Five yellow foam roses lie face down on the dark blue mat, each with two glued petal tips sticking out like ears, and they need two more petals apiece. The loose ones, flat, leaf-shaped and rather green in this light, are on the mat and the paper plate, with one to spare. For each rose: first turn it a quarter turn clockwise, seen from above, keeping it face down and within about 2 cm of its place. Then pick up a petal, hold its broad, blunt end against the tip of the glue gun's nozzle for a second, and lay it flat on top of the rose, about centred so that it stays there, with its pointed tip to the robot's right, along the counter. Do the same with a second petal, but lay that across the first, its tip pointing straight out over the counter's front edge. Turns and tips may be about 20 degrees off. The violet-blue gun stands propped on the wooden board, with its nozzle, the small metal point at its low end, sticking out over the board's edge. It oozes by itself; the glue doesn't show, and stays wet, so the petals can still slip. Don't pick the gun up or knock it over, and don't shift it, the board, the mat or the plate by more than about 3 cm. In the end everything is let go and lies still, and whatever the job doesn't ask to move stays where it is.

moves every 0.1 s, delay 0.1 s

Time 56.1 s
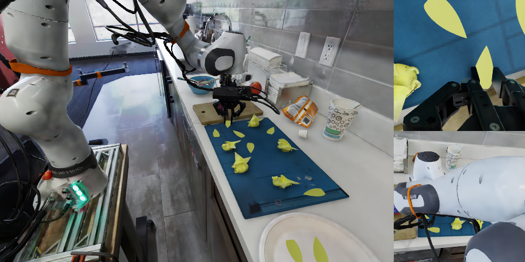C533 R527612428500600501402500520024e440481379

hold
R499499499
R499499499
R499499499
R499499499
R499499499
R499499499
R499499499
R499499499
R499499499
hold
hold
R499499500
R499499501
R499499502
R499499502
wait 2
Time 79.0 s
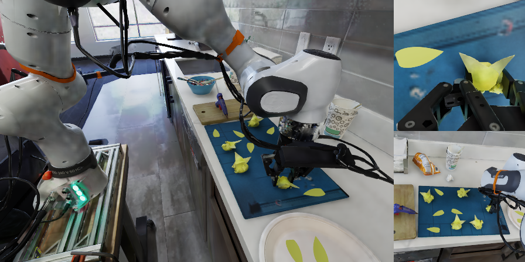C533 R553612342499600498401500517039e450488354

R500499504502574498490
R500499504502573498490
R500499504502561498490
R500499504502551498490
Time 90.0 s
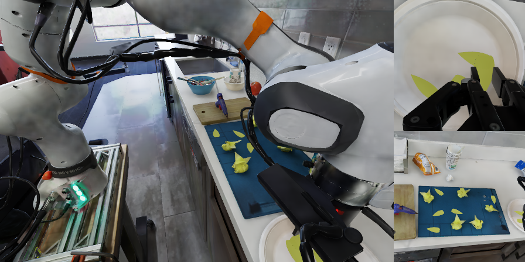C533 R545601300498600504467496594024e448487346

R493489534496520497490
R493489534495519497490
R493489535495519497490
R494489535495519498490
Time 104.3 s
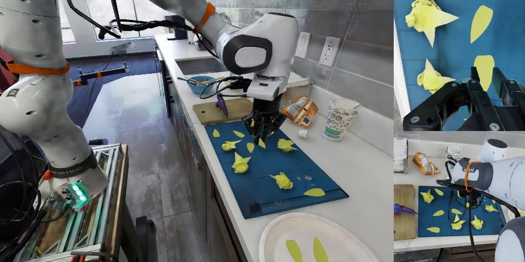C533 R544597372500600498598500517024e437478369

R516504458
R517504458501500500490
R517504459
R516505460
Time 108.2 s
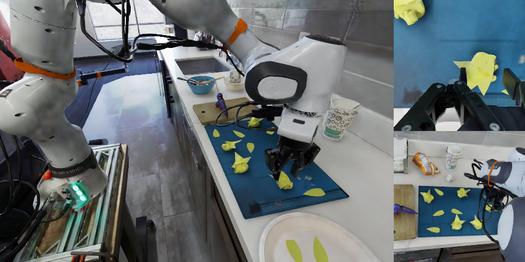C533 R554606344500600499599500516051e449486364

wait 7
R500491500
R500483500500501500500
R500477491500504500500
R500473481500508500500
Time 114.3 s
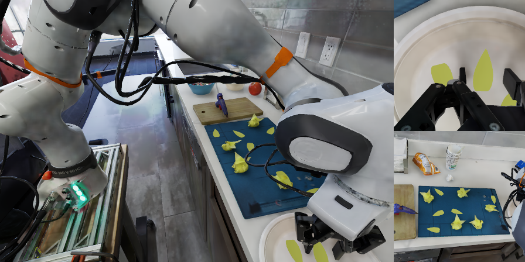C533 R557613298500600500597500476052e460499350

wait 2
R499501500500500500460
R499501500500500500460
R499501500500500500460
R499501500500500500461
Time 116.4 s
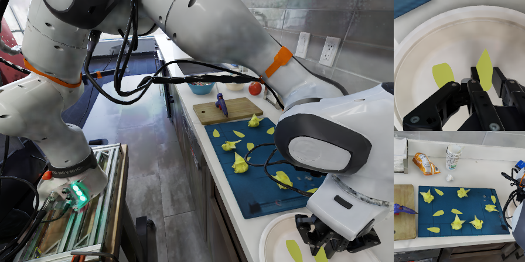C533 R557613298500600500597500476024e460499350

R500462503500498500490
R497459513500489501490
R495461521500481501490
R491471529499475501490
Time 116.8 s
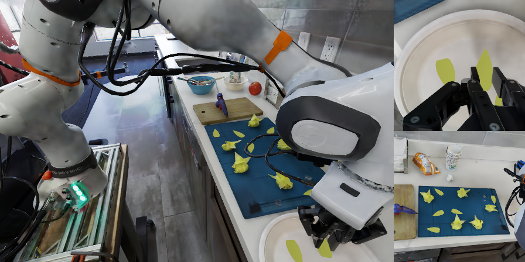C533 R557605300501600501598499479024e457496351

R488480534498472501490
R486487537498471501490
R487491537498470500490
R489493536498470499490
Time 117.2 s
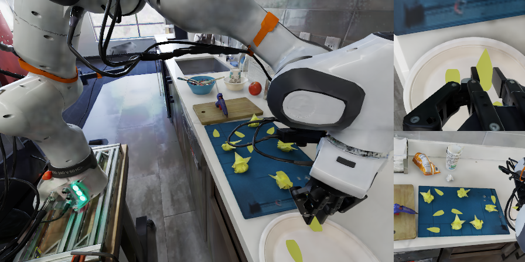C533 R554600310499600502600501505024e453490354

R490493534498470499490
R491493533498470498490
R491493533498469498490
R492493533497469498490
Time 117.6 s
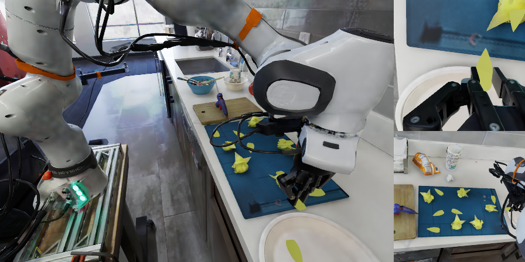C533 R550600322498600502594501533024e448486356

R492493533497469498490
R493492533497470497490
R493492533498470497490
R493492533498470497490
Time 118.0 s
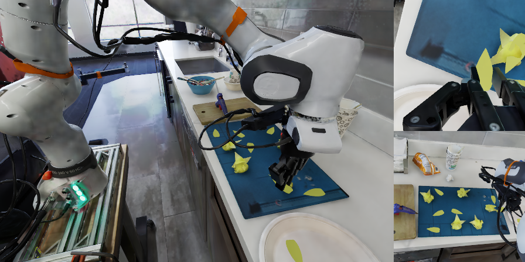C533 R547601333498600502581500559024e444482359

R493492532498470497490
R494492532497470497490
R494492532497470497490
R495492533497470497490
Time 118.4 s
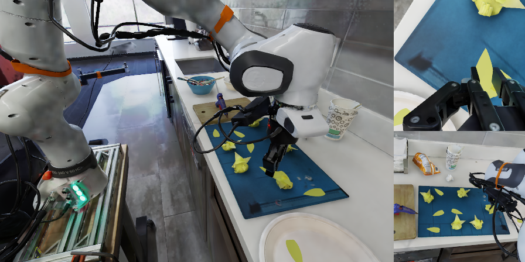C533 R543600345498600502561500579024e440480361

R495492533498470497490
R496493532498470497490
R496493532498470497490
R497493532498470497490
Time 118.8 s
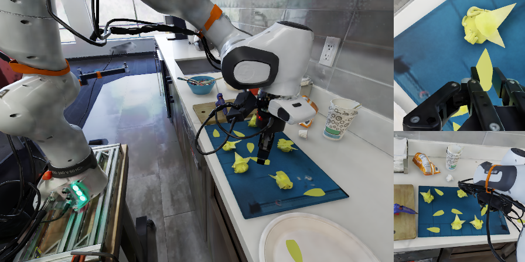C533 R540600357497600502535499593024e437478363

R497492532498470496490
R498492533498470496490
R498492533498470496490
R498492533498470496490
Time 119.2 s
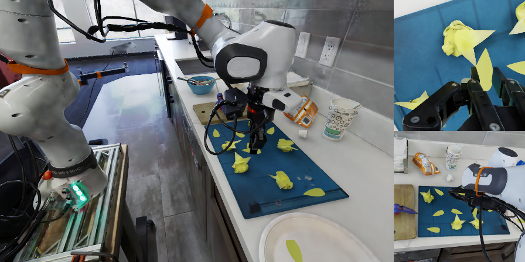C533 R537601368497600502507498600024e435476365

R499492533498470496490
R499492533498470496490
R499492533498470496490
R500493533498470496490
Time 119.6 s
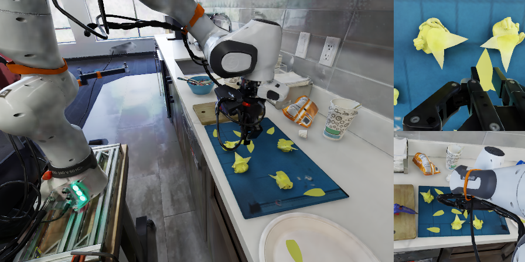C533 R533600380497600502478497598024e433475367

R500493534498470496490
R501493534499470496490
R501492535499470496490
R501492535499470496490
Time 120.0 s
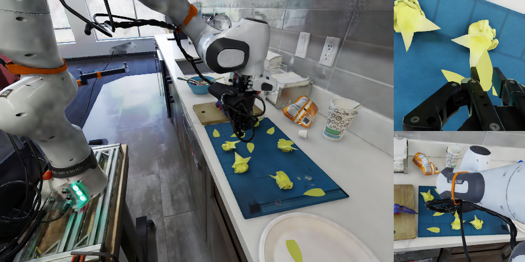C533 R530601392496600502451497587024e431475369

R501492535499470495490
R501492535499471496490
R501493535499471496490
R502493536499470496490
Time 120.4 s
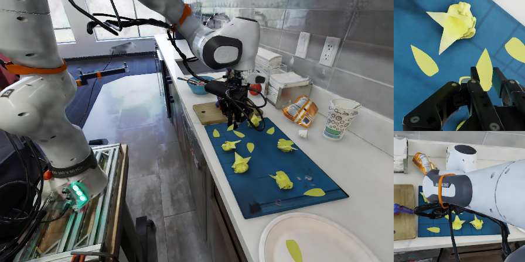C533 R526600404496600502428496570024e431475371

R502494536499470496490
R503497536499470496490
R504500537499470496490
R507509532500472496490
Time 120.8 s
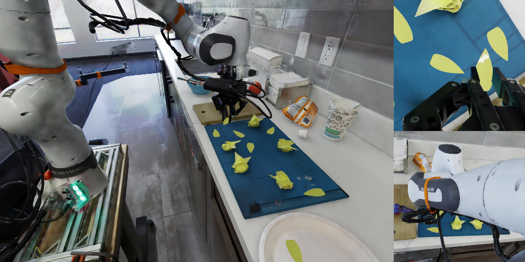C533 R523600415497600501411497546024e430475373

R510516528500475496490
R514516519500482497490
R516518512500489497490
R519517508500494497490
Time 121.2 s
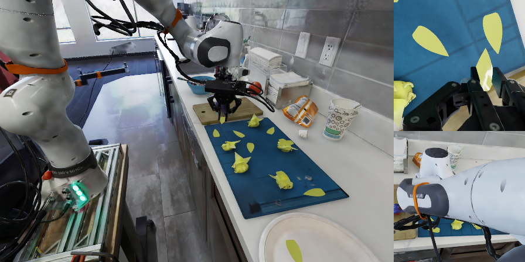C533 R520604422497600500404497526024e432476375

R520516507500496496490
R520511507500497496490
R520508509500497496490
R520506511500498496490
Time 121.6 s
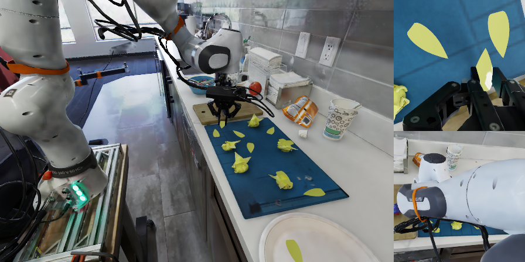C533 R520610422497600500403497523024e435478376

R520505512500498496490
R520504512500499496490
R521502514500499496490
R522500515500500496490
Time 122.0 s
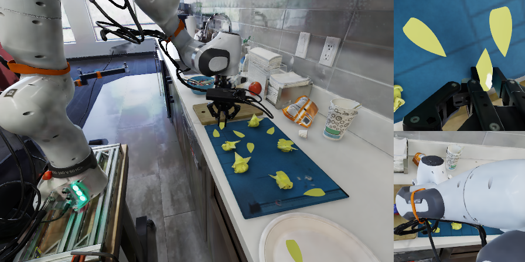C533 R520612424497600500402497522024e436479377

R522498513500500496490
R522498511500500497490
R521498508500500497490
R520498507500500497490
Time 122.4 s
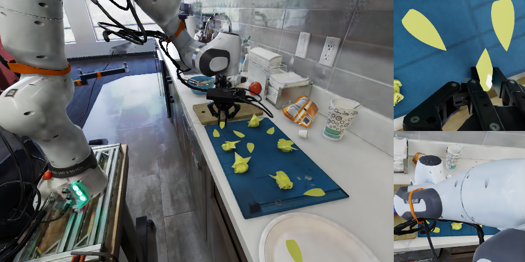C533 R520612426497600500402497521024e437479377

R519498506500500497490
R519498506500500497490
R517498505
R512500504
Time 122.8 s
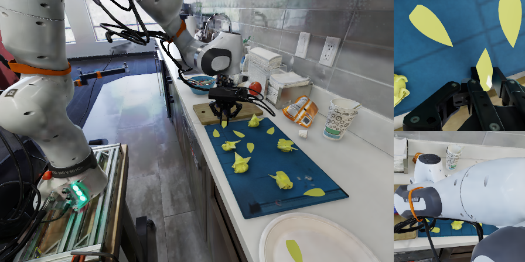C533 R523611427499600500402499521024e438480378

R507501502
R502501501
hold
R499499499
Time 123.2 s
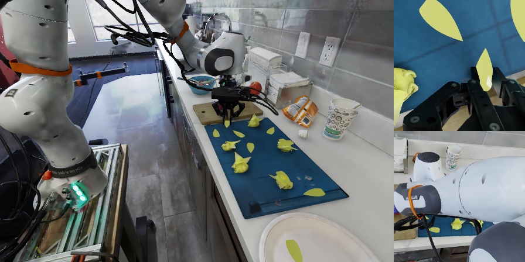C533 R526612428500600500402500521024e440481378

R498498499
R498498499
R498498499
R498498499
R498498499
R498498499
R498498499
R498498499
R498499498
R498499498
R498500498
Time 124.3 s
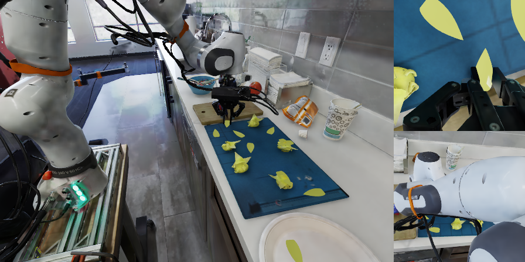C533 R526612428500600500402500522024e440481378

hold
hold
hold
hold
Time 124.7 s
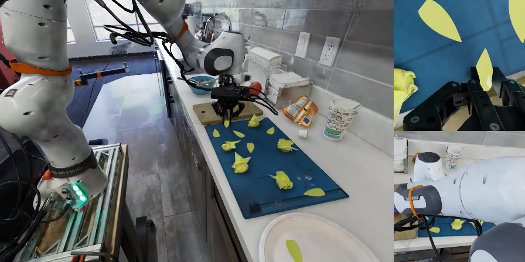C533 R525611427500600500402500522024e440481378

hold
hold
R501500501
hold
R501500502
R501500502
R501500502
R501500502
R501500502
R501500502
R501500502
R501500502
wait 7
R501499500
R502497500500501499490
R503495500
R503494500
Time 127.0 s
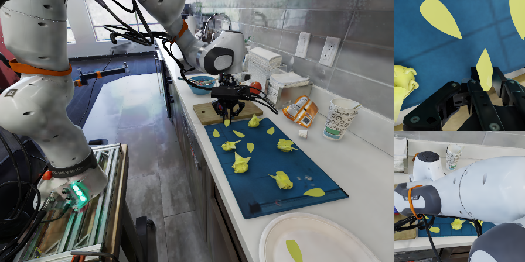C533 R526611428500600501402500522024e439481378

R503493499
R502493499500500499490
R500495498
R499496498
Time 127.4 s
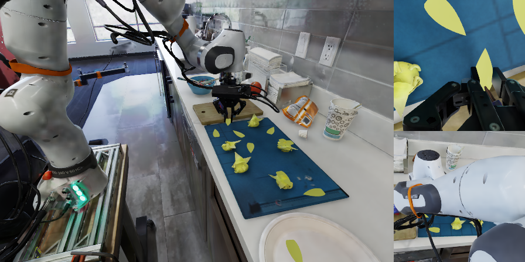C533 R527610429501600501402501522024e439481378

R498496497
R498496497
R498496497
R498497497
R498497497
R497499497
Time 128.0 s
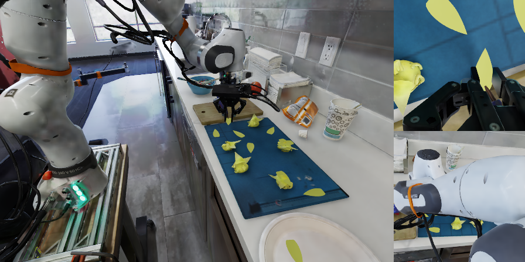C533 R527609429502600501402502522024e439480378

R497500497
R497501497
R498501498
R499500498
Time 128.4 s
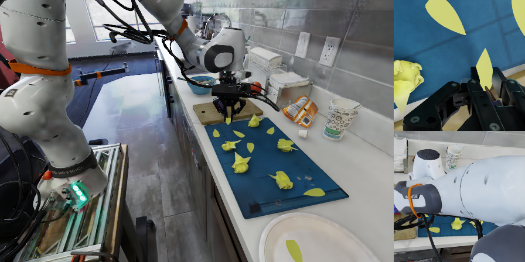C533 R527609428502600501402502522024e439480378

hold
hold
hold
hold
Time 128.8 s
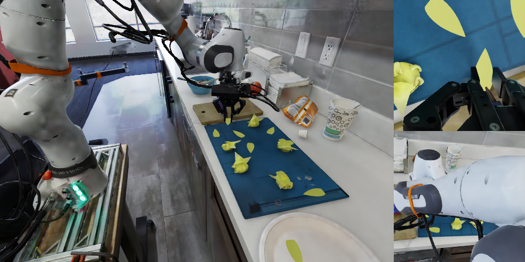C533 R527609428502600501403502522024e439480378

hold
hold
hold
hold
hold
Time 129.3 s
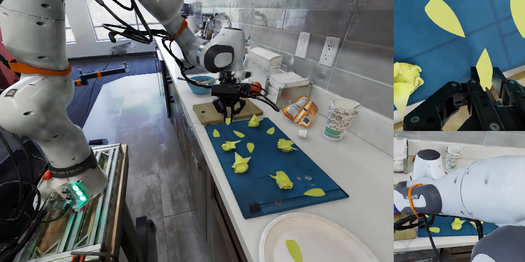C533 R527609428502600501403501522024e438480378

hold
hold
hold
hold
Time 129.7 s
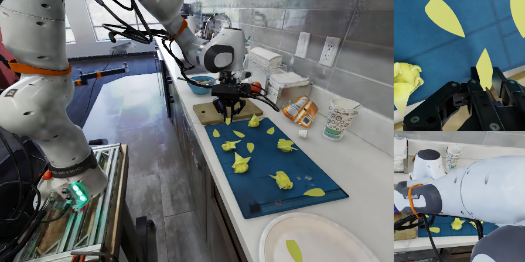C533 R527609428502600501403501522024e438480378

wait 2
R502502501
R504505502
R503506498499499501490
R501508494
R501507490
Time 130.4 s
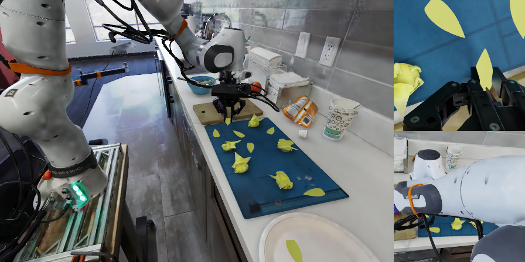C533 R527609428501600501403501522024e438480377

R501505487
R500495487
R499485488500500501490
R500474485501503501490
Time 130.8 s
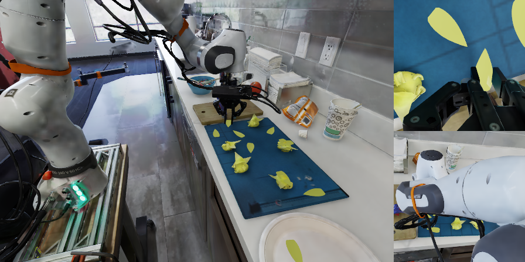C533 R527609425501600500402501522024e438480377

R502466483501506501490
R506471474502510501490
R509479467502514501490
R512490461502516501490
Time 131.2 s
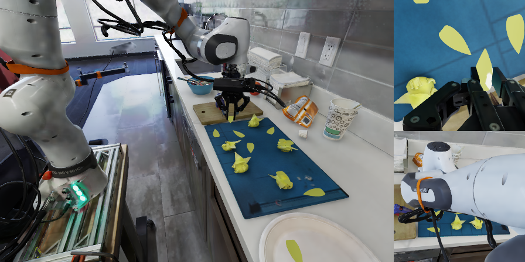C533 R528600418501600498404501527024e434477375

R513498459502518501490
R513502460502519501490
R512503461502519501490
R513503462503519501490
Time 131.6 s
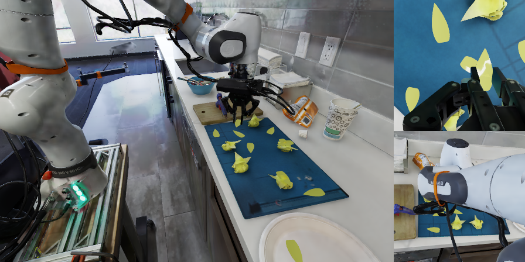C533 R533598404501600498409502542024e433476371

R513502463503520501490
R515502463503520500490
R516501463502520500490
R518501464502519500490
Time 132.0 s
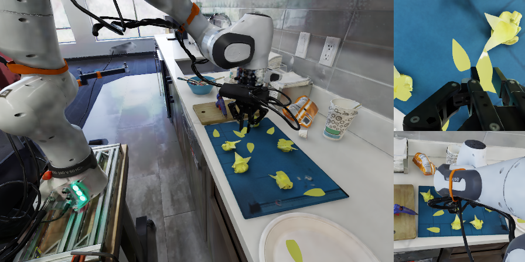C533 R537598390500600498418501557024e434476369

R519502464503519500490
R520503464503519501490
R520505463503519501490
R522506463502520501490
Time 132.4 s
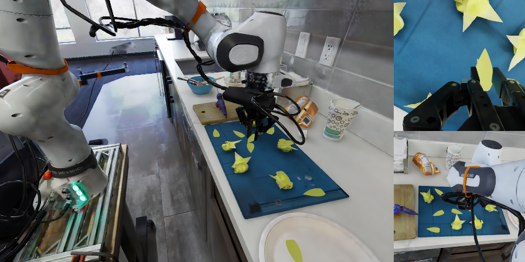C533 R540597377501600498429502570024e434476366

R523508464502520501490
R523508464502519501490
R524508464503519501490
R524509463503519501490
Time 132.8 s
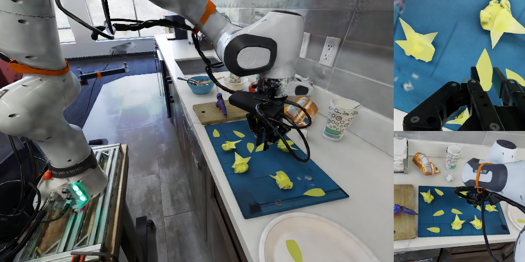C533 R544596364501600498443502582024e437477364

R524509463503519500490
R524510464502519500490
R522511469502518501490
R519511479503515501490
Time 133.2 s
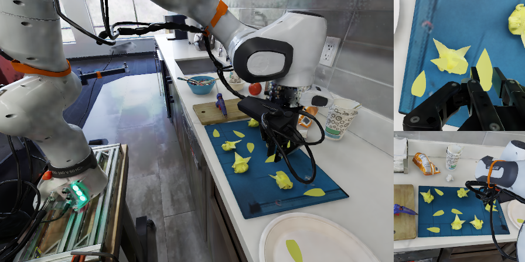C533 R549596351501600498457502590024e440479361

R518513484503514501490
R516515487503513501490
R515516488502513501490
R513514492502510500490
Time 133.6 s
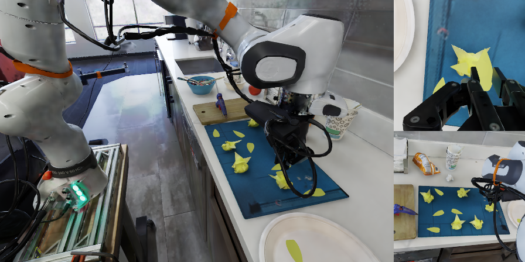C533 R552597345501600498469502595024e443482360

R511516496502509500490
R510516499502508500490
R509518500502508500490
R510518501502507500490
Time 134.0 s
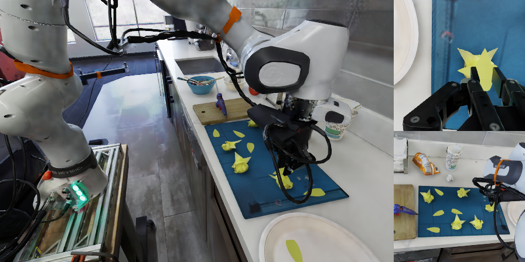C533 R552599343500600498475502597024e445483359

R510519501502506499490
R511519501502505499490
R511516501502504498490
R511513501502503498490
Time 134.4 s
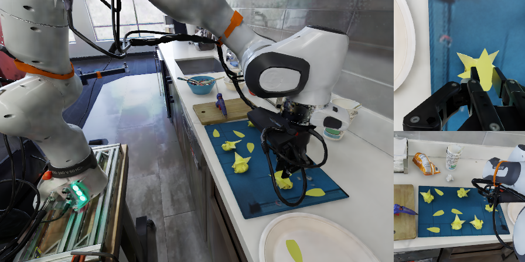C533 R552602343498600498478501598024e446484359

R511511501502503498490
R511510501502503498490
R511510501502503498490
R511510501502503498490
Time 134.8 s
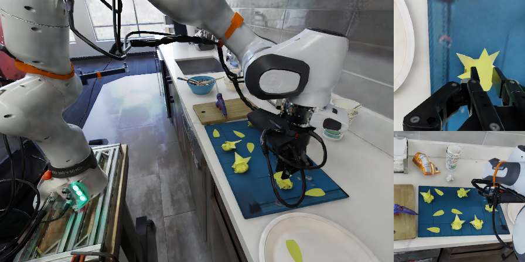C533 R552603343499600499479501598024e447484359

R510509500
R507507500
R504504500
R502501501
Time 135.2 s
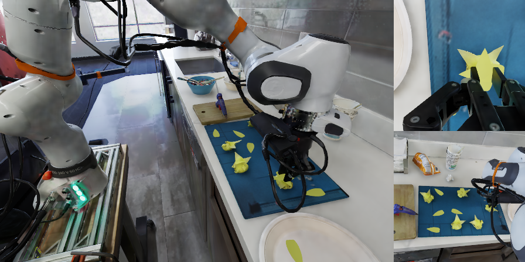C533 R554605343500600500481500598024e449486359

R500498502
R499497502
R499498502
R498498501
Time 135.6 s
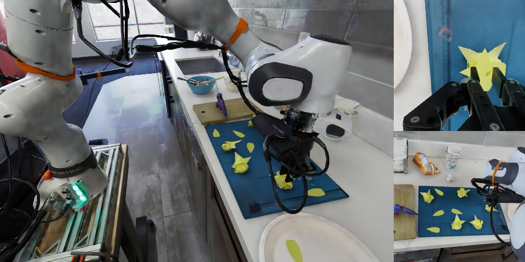C533 R555605343500600500481500598024e449486359

R497499501
R497499500
R497499500
R497499500
R497499500
R497499500
R497499500
R497499500
R497499500
R497499500
R498499500
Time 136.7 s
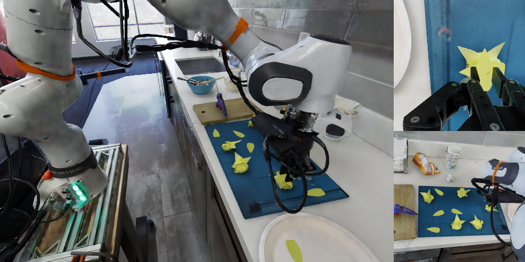C533 R555605343500600500481500598024e449486359

hold
hold
hold
hold
R500500500500499500540
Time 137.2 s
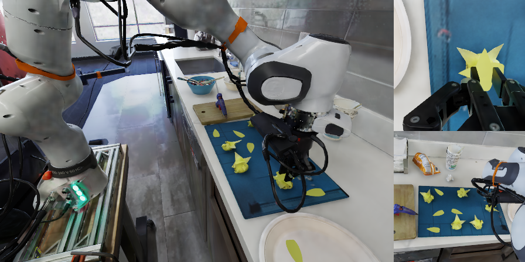C533 R555605343500600500481500598024e449486359

R500500500500499500540
R500500500500499500540
R500500500500499500535
R500500500500499500526
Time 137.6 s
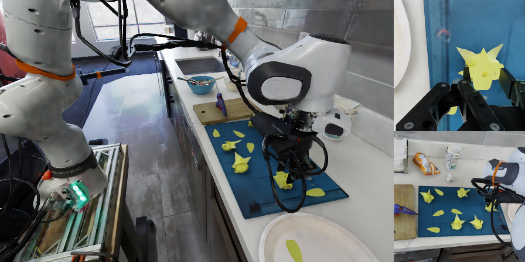C533 R555605343500600500481500598047e449486359

R500500499500499500517
R500500499500499500508
hold
hold
